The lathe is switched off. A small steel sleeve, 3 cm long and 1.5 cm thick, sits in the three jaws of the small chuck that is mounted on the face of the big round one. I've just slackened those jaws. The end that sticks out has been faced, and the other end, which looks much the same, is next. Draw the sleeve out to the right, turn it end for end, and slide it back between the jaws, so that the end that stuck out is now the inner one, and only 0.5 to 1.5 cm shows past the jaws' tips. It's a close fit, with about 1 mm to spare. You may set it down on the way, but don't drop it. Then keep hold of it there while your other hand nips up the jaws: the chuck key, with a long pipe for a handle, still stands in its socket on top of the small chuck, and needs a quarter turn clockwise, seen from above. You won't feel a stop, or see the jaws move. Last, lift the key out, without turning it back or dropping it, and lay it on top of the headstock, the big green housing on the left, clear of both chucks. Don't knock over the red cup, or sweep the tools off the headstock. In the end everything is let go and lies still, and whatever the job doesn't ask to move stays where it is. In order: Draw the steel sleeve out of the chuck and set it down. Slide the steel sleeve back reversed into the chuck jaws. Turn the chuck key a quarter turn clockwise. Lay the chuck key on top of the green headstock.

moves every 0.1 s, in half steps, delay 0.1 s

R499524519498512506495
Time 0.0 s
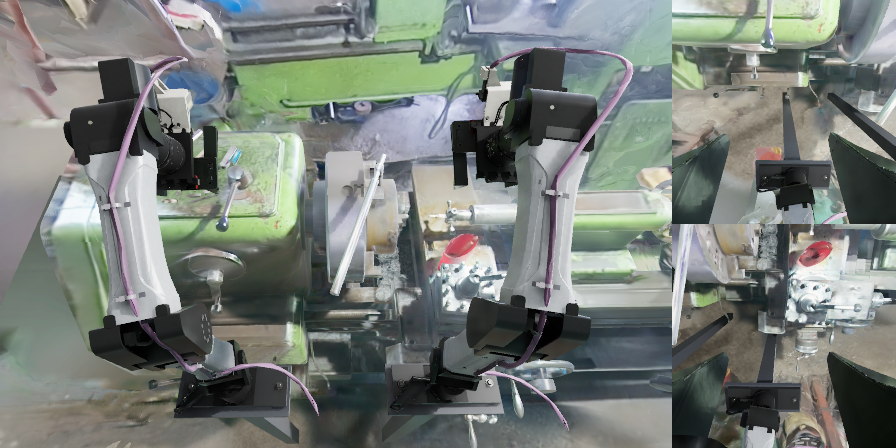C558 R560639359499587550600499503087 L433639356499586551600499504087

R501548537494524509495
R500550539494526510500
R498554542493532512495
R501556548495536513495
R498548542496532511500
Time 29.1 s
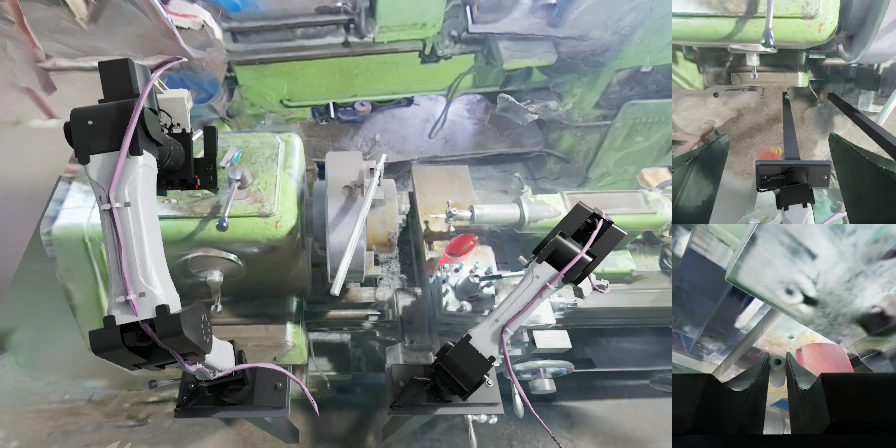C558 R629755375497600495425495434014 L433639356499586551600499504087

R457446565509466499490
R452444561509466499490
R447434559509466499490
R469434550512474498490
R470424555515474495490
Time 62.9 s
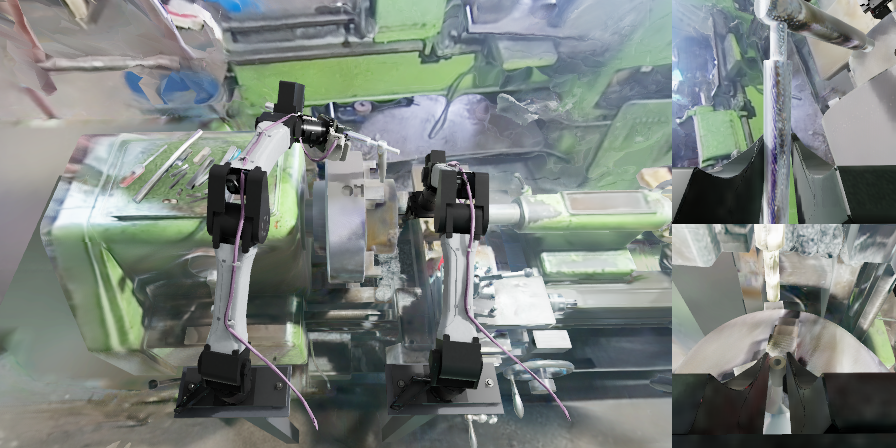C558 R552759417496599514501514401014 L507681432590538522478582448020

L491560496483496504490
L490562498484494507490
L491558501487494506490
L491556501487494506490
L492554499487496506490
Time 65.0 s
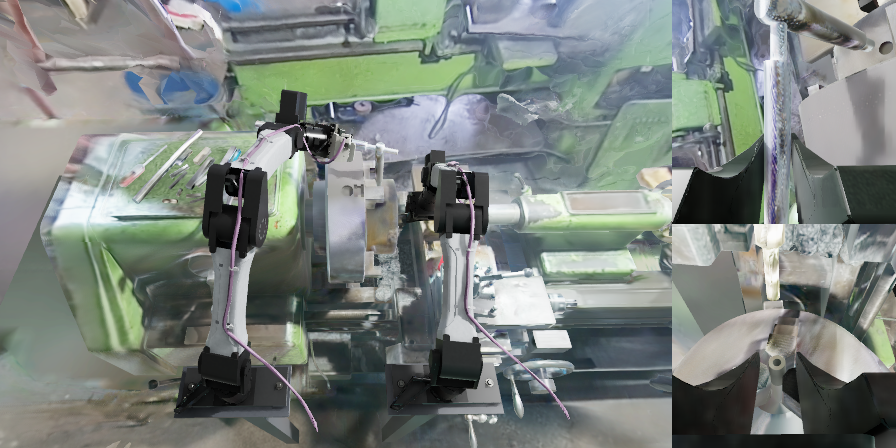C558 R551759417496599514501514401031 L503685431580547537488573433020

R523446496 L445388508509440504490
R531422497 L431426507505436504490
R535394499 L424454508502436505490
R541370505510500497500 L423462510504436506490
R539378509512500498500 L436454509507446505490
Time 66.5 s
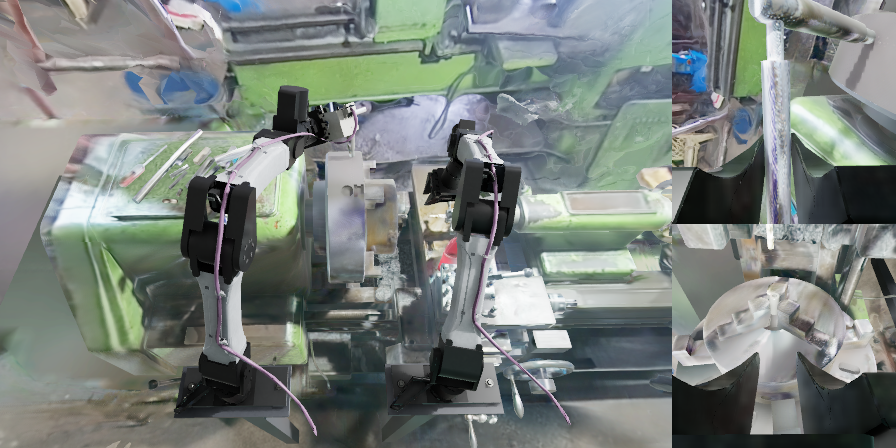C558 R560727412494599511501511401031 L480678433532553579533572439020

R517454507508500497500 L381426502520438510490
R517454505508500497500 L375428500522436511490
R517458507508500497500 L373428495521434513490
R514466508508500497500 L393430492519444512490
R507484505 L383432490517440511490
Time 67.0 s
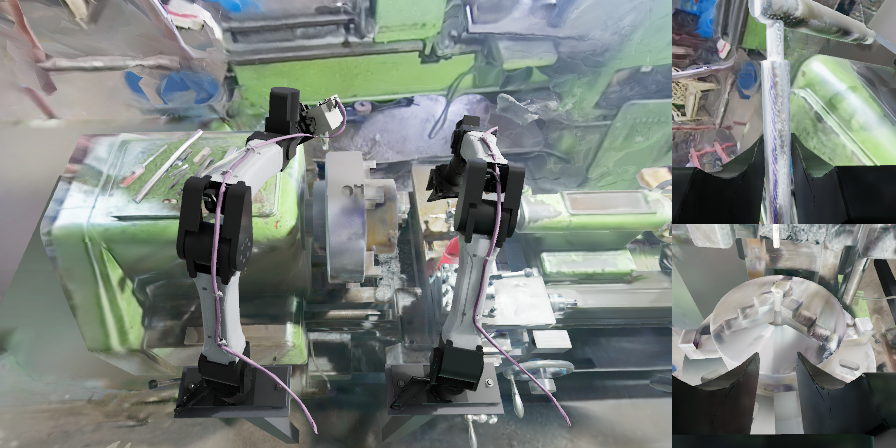C558 R562722413495599515501515401031 L465678434509551585545574450020

L371434490518434514490
R501506498 L389434488516442513490
R501506498 L378436488518438514490
R501506498 L371440488518432516490
R501506498 L390442489516440515490
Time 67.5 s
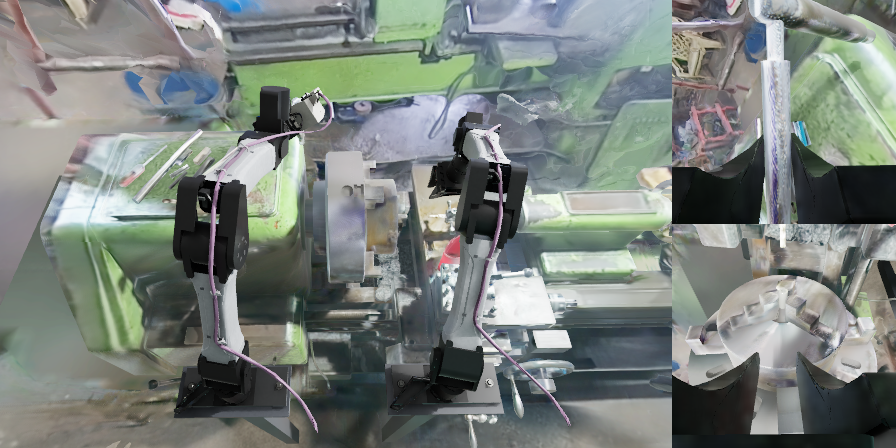C558 R562721413495599515501515401031 L452678434489550586552576462020

R501506498 L381448492517438517490
R501504498 L374454493516434519490
R501504498 L387456496514440519490
R498504499 L379466495513438522490
R498504499 L381470492512440524490
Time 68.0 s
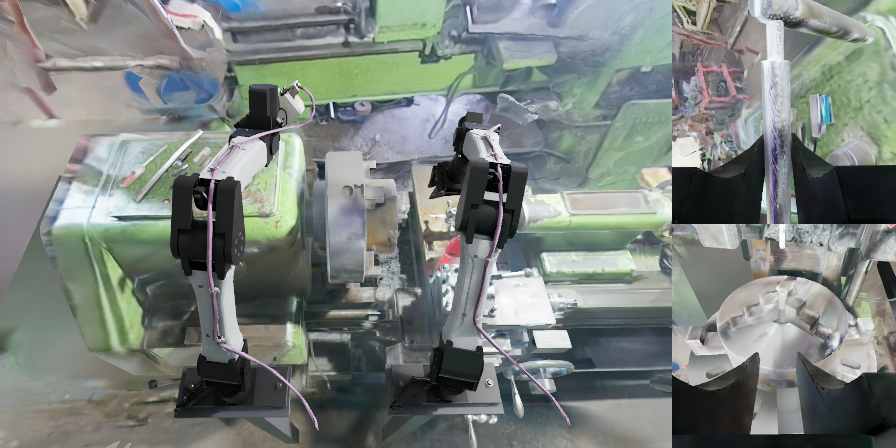C558 R562721413496599515501515401031 L437677434469547583556579476020

R498504499 L385472491511440526490
R500504500 L406468487510450523490
L415464486510452523490
L422458486511454521490
L423458487511456521490
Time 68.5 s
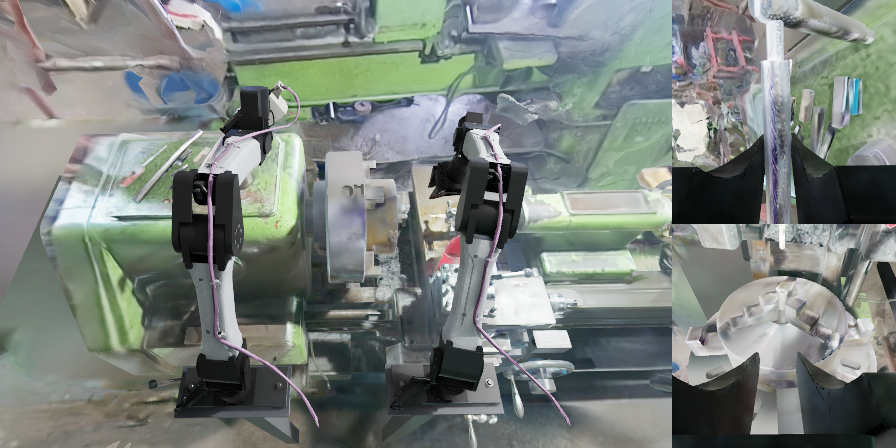C558 R562721413496599515501515401031 L427680435455545577554582484020

L425462483511456521490
L426462481509458521490
L430462481509458521490
L435460481509460521490
L436460481509460521490
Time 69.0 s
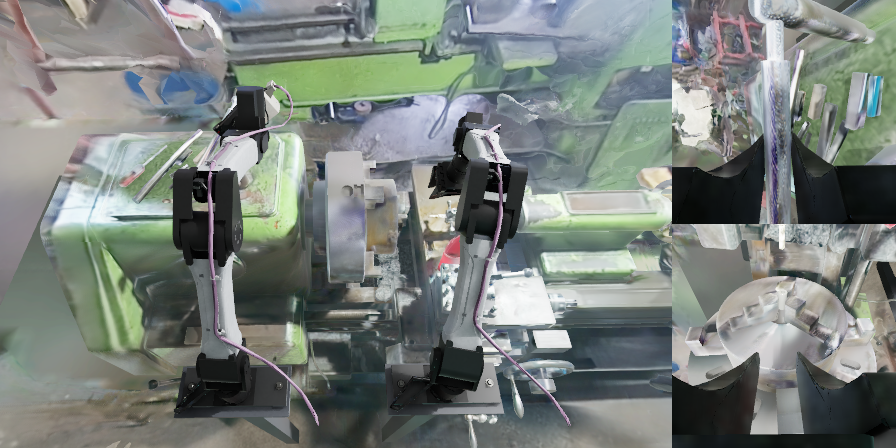C558 R562721413496599515501515401031 L421681435449543574553584489020

L437460479507460520490
L443458480507462520490
L448456479508466518490
L452456479508468518490
R501504498 L455458478508468518490
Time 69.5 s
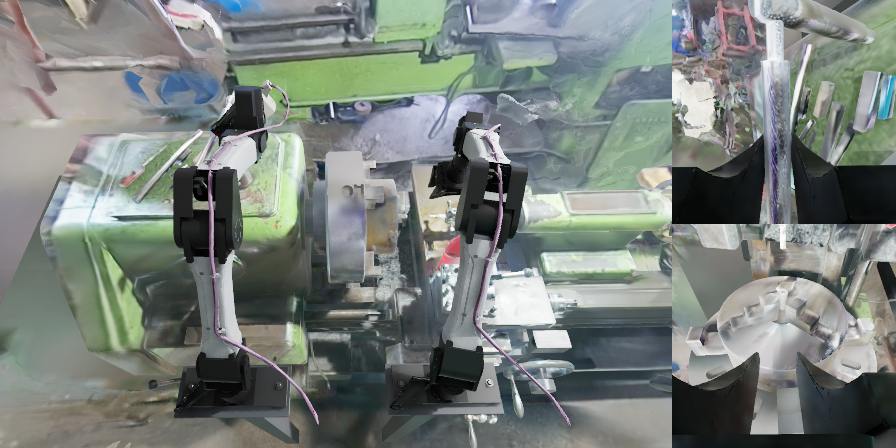C558 R562721413496599515501515401031 L419681436446541573552585491020

R501504498 L455458478506468517490
R499504497 L456460476506468517490
R498504499 L458464477504470517490
R499504497 L463472475502472516490
L469480475501476513490
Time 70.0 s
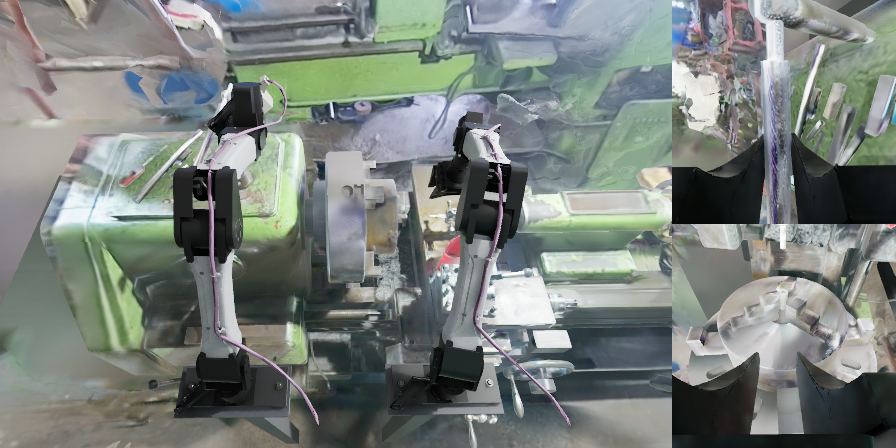C558 R562721413496599515501515401031 L417677436440537571550587497020

L475488477498480510490
L481494482499486508490
L488496487498490506490
R499504497 L491498490499492504490
R499504497 L496500494
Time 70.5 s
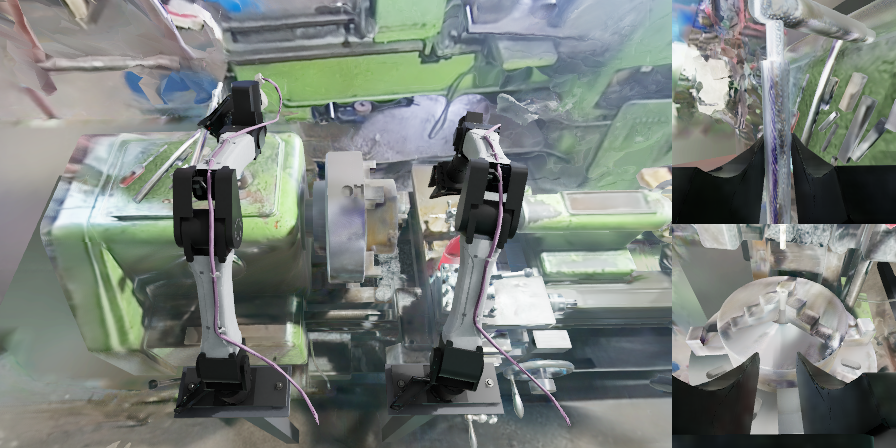C558 R562721413496599515501515401031 L414676434434534566546589500020

R499504497
hold
hold
hold
L504516501497496507490
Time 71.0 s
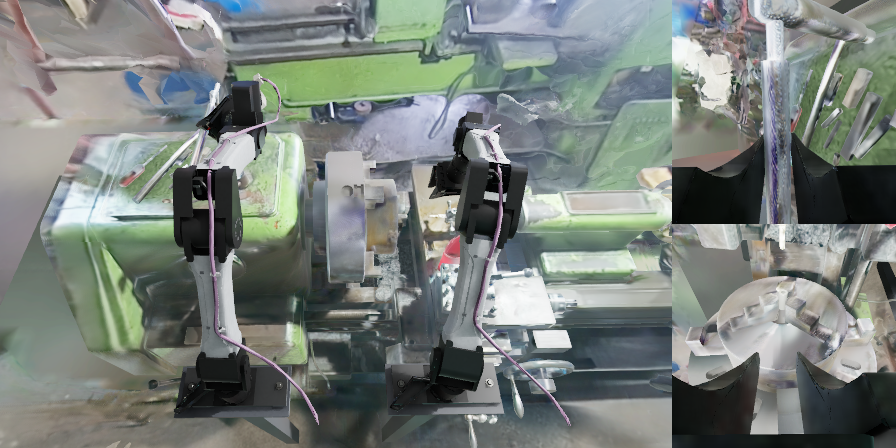C558 R562721413496599515501515401031 L413676433432534565546589501020

L506530500496492516490
L507542498493486523490
L513548494488486525490
L526544493487488521490
L534532496490490515490
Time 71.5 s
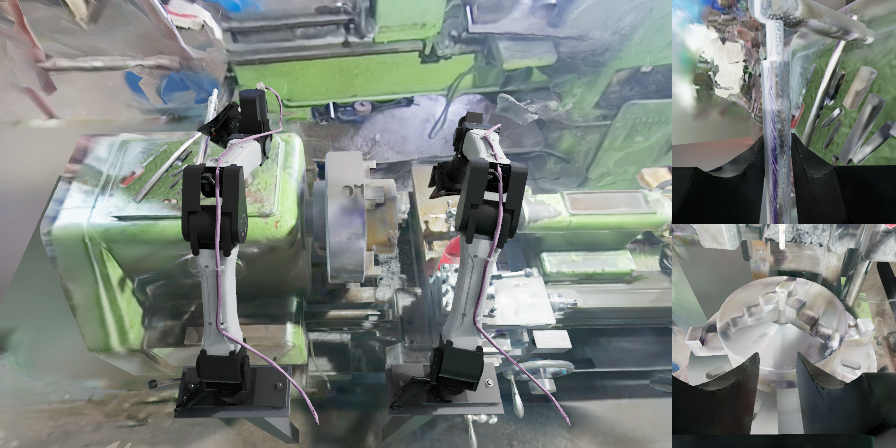C558 R562721413496599515501515401031 L413683434424527559535594502020

L540524501493494508490
L544530502491494505490
L551536503492496499490
L555544502495498496490
L559554502497500492490
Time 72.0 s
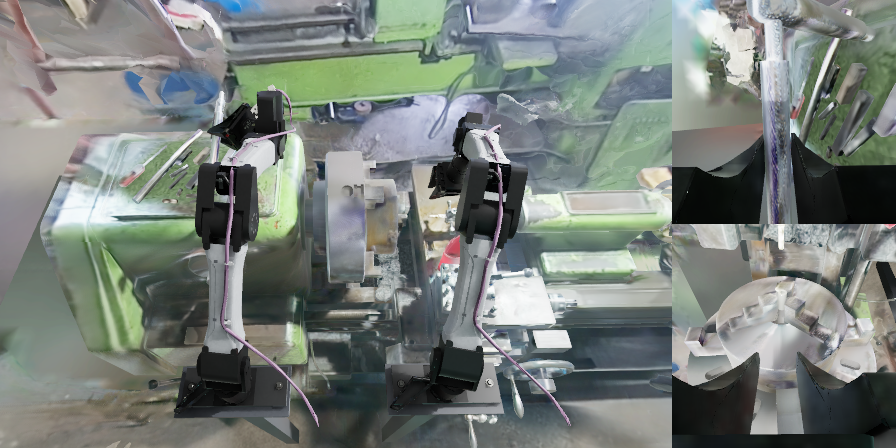C558 R562721413496599515501515401031 L419683435419525554532595503020

L561562503495502491490
L562572501494504489490
L563580499494504489490
L559586498490504487490
L553588495488506487490
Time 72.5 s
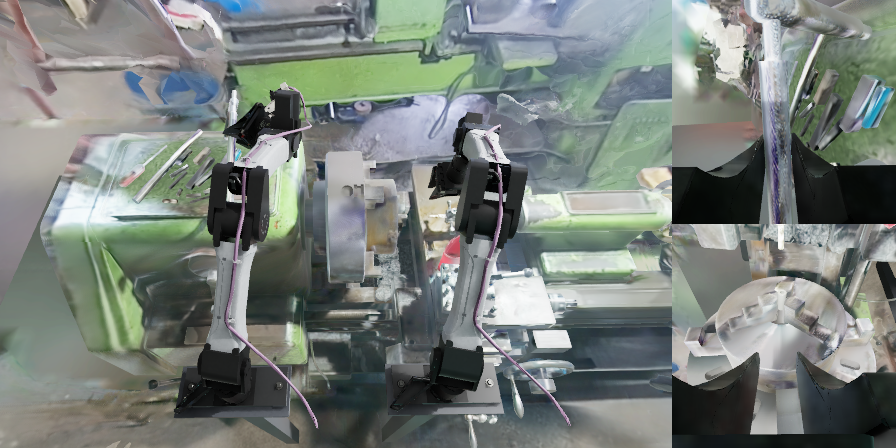C558 R562721413496599515501515401031 L428686437420527554537592509021

L544588492485506488490
L532584489483506493490
L530584488481506495490
L530586488478508496490
L531586486476508495490
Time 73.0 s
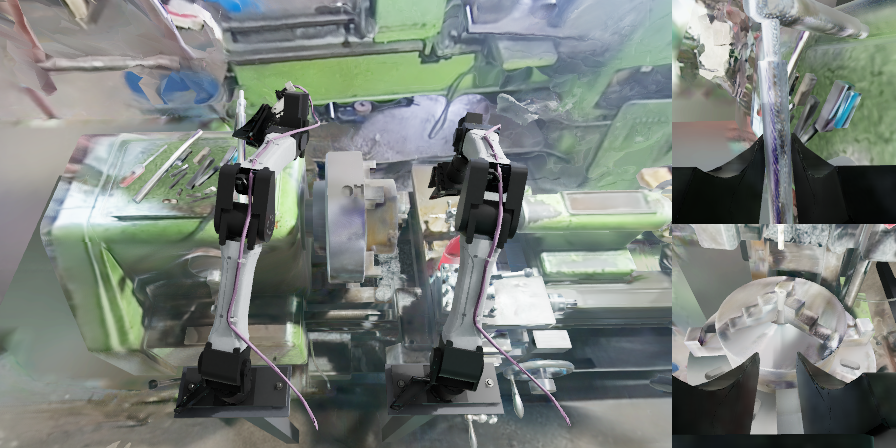C558 R562721412496599515501515401031 L431689437421529554543589514021

L533588487476510495490
L535590488476510495490
L537596487474512494490
L537594489474514494490
L537594489474514496490
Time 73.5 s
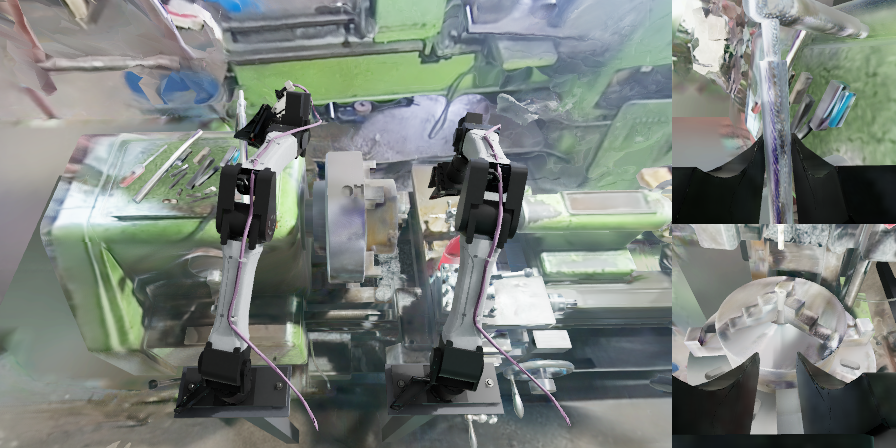C558 R562721412496599515501515401031 L432689437421530553545588517021

L536594491471516497490
L536594491471516497490
L534592490471516497490
L534592490471516497490
L533590492472516495490
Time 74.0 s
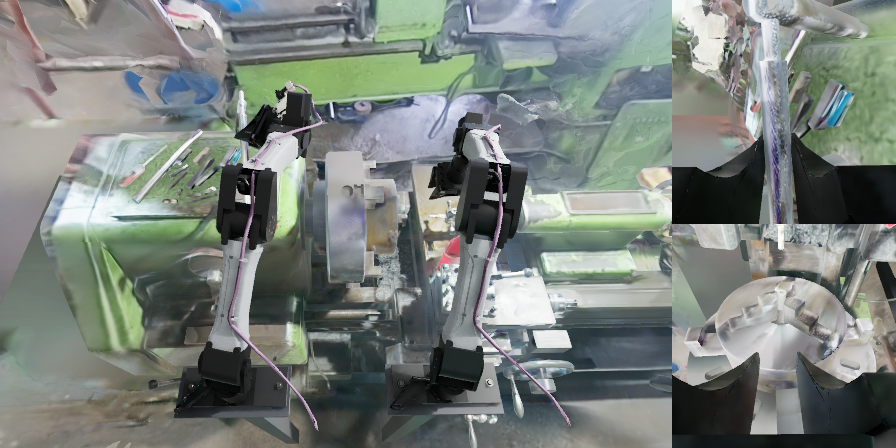C558 R562721412496599515501515401031 L433690437420529553544588518021

L527584491474514496490
L515574495478512496479
L496558499483508493477
L485542500490506494476
L475524503494502493475
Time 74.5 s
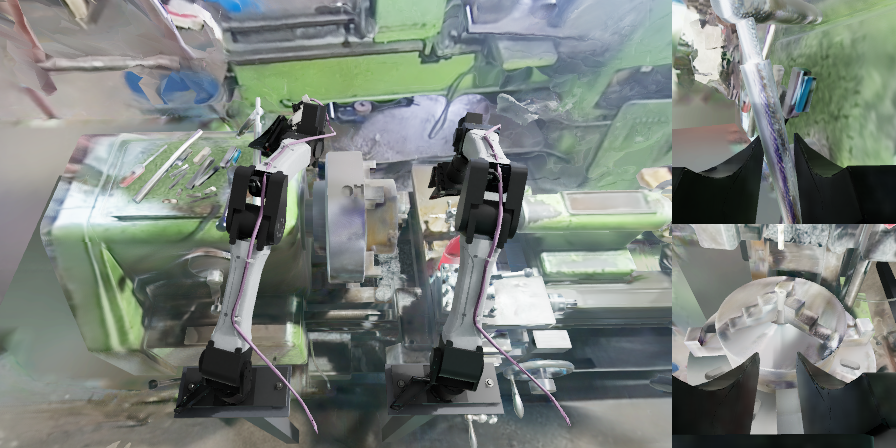C558 R562721412496599515501515401031 L441699436425536555545589504026

L472508500497498497475
L474488500504494500490
L481472499507492503490
L490458498510492506477
L492458499510492506478
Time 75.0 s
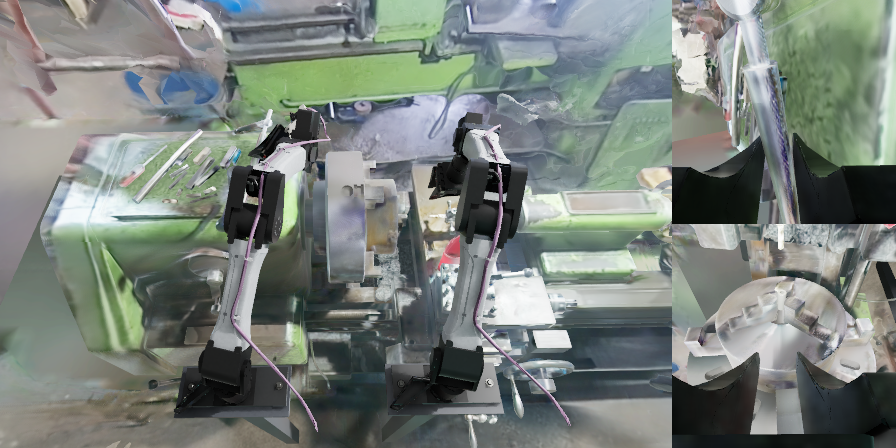C558 R562721412496599515501515401031 L439706436428543555549587497023

L492460499510492506478
L496470499510494497490
L498478499508498490490
L502488501507502481490
L506496500506506474490
L508504501504508467490
L512510503503510465490
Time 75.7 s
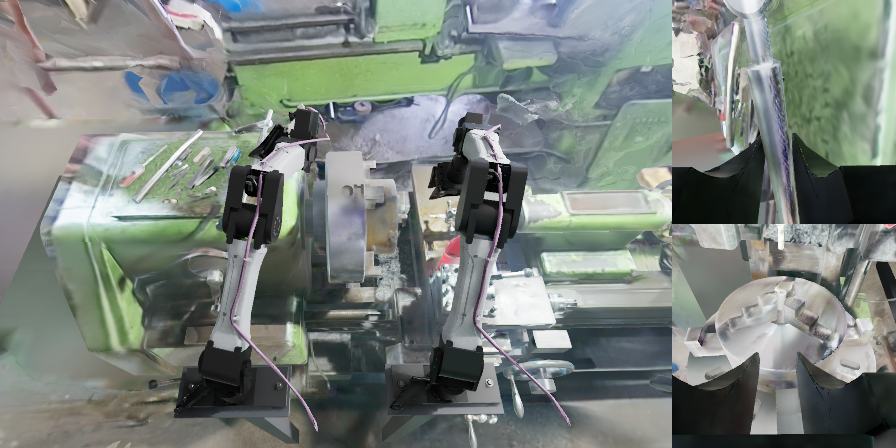C558 R562721412496599515501515401031 L439707436431546556555584499022

L513516501501512464490
L514518497499512463490
L508504497500508472480
L508506497502508473481
L509512493501508470481
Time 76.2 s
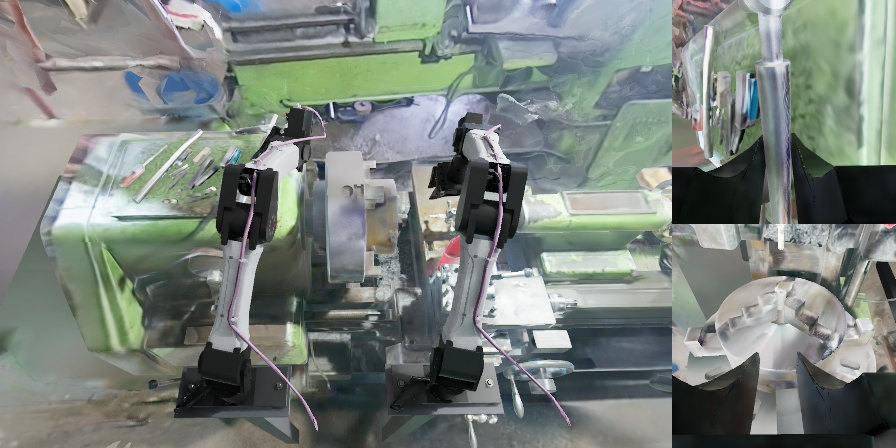C558 R562721412496599515501515401031 L440709435441555559565576494020

L509514493500508472490
L511518494501508470490
L512522492502508468490
L511520494502506468490
L512518496502504473490
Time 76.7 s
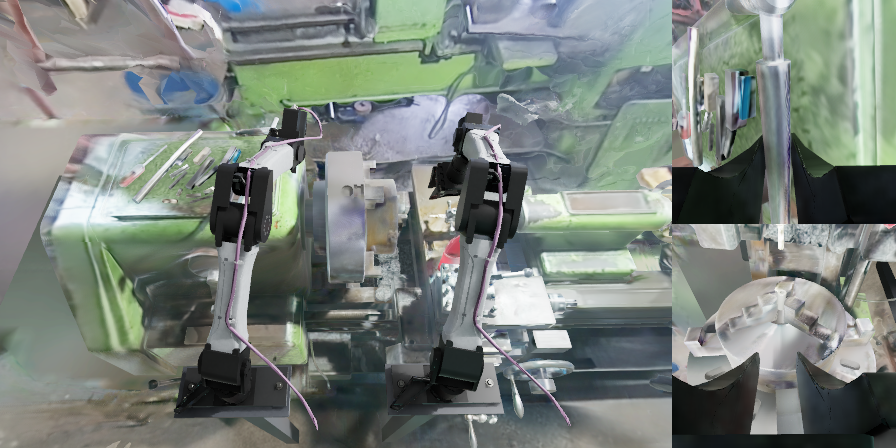C558 R562721412496599515501515401031 L440711434449561560571570490020

L512516498503502477490
L512516498502500479490
L512516498502500479490
L512516498504500480490
L510514497503500482490
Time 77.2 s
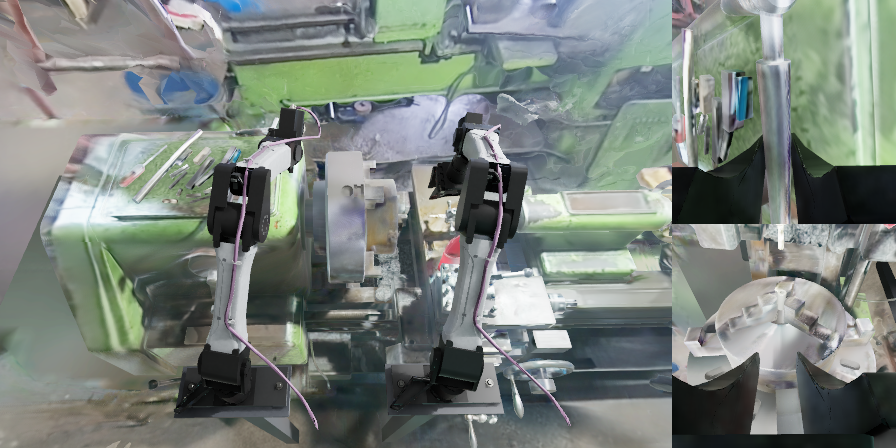C558 R562721412496599515501515401031 L440711434451563561573567489020

L510516497501500486490
L511516500502498490490
L509516499501498492490
L509514499
L509512499
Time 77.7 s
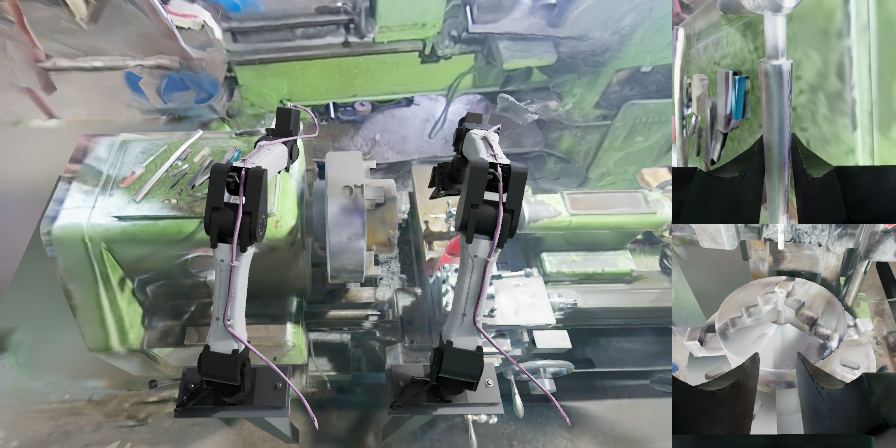C558 R562721412496599515501515401031 L440711433454564561576564491020

L509512499
L510514495496500494506
L511516494495500491500
L514518493494500489500
L512508498495502490500
L514510497494502489500
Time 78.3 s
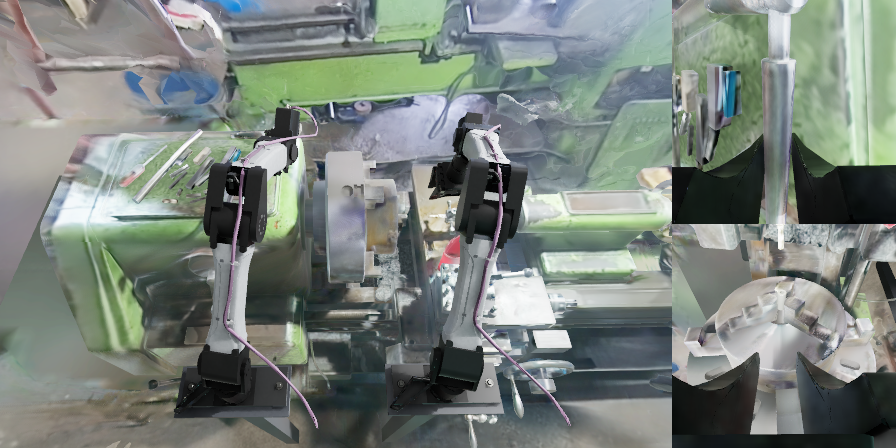C558 R562721412496599515501515401031 L441713432456567559579561489021

L517512496494502487506
L517512496495502491500
L516512498496504494500
L518512498494504498500
L518512498494504498500
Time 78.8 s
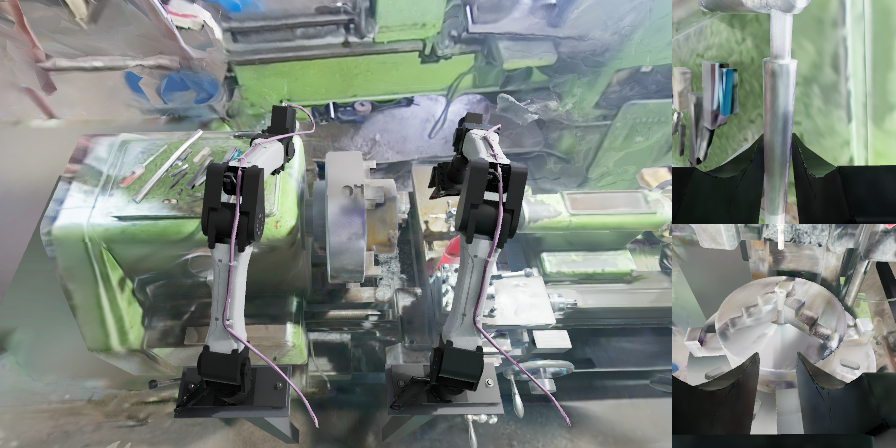C558 R562721412496599515501515401031 L440713432458570558582557490021

L518512498494504498500
L517512500496506500500
L517512500496506500500
L518512498496506500500
L514510497493506502514
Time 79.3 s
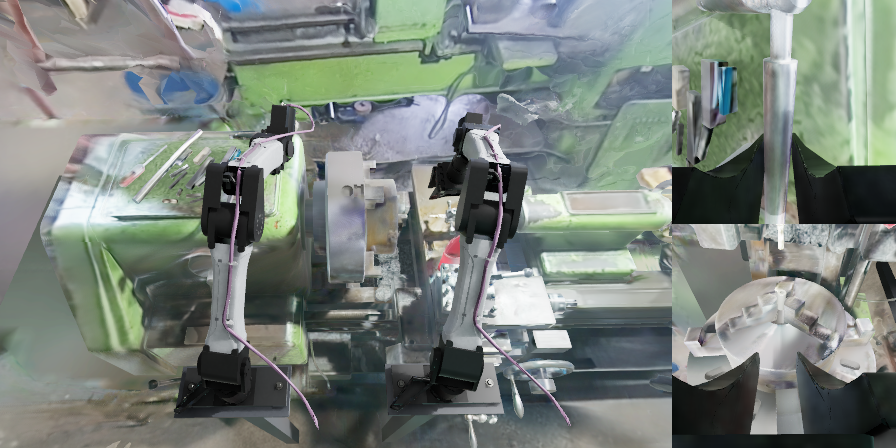C558 R562721412496599515501515401031 L440713431459570558582556491021

L510506497493506502500
L513504501495508502500
L517508500492510503495
L522506500492512503500
L522502500492512503504
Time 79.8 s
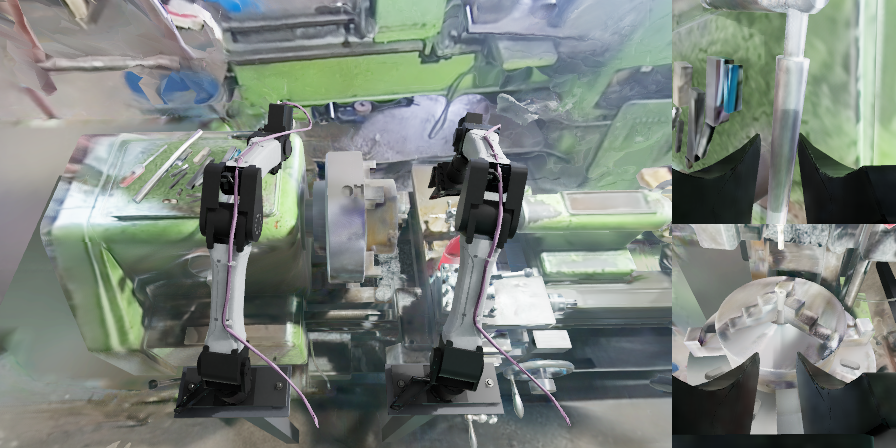C558 R562721412496599515501515401031 L440712431459571558584554493028

L520498499493512508510
L522498500493512508508
L522498498493512508507
L526498500493512508505
L533484494493512508505
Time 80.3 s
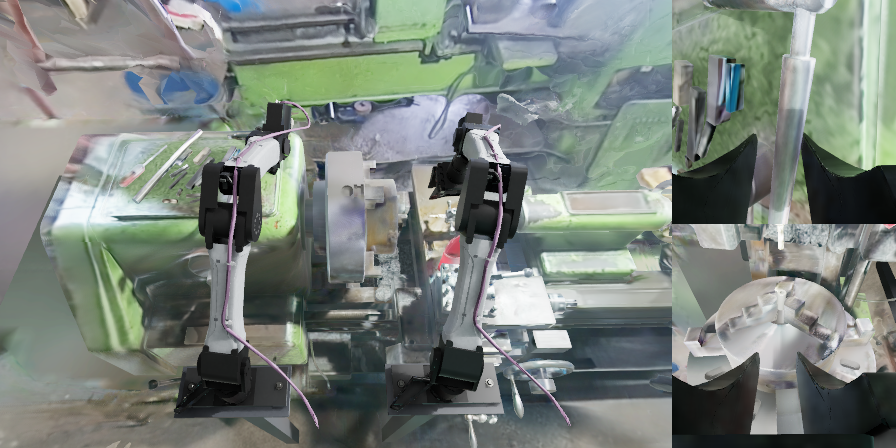C558 R562721412496599515501515401031 L439711431459571557584554494040

L537470487493514508500
L542450482494514509500
L542428482496514509500
L534394479500512511500
L528358483506512513500
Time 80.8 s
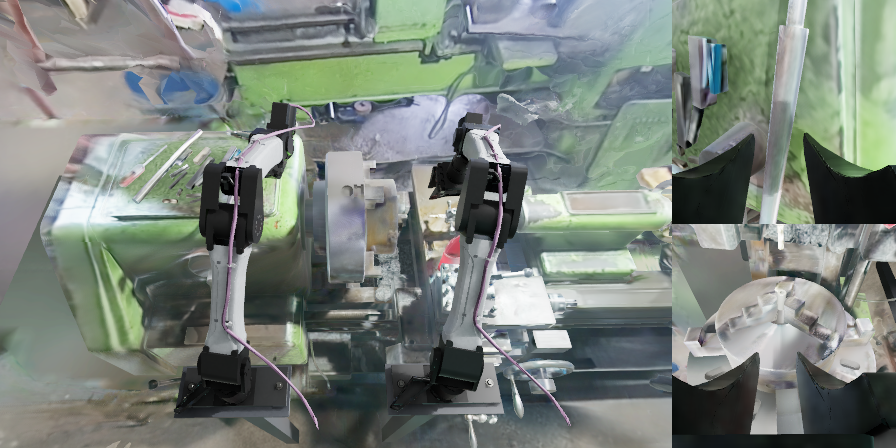C558 R562721412496599515501515401031 L443710424462577551586550488042

L525326486512512513500
L522350504516512513500
L521344506518512514500
L517382507514510514500
L513408510513510516500
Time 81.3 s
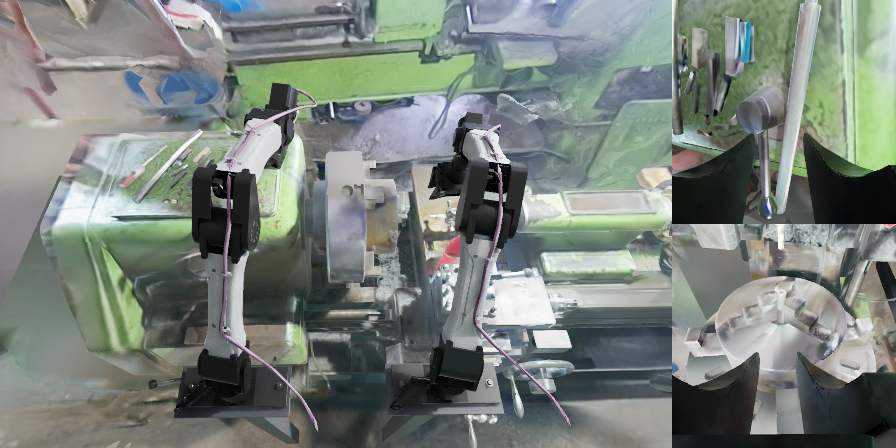C558 R562721412496599515501515401031 L446692419463578551586549488042

L511426515513510516500
L509434514510512517500
L507436514510512517500
L507434514510512517500
L504440512509510516500
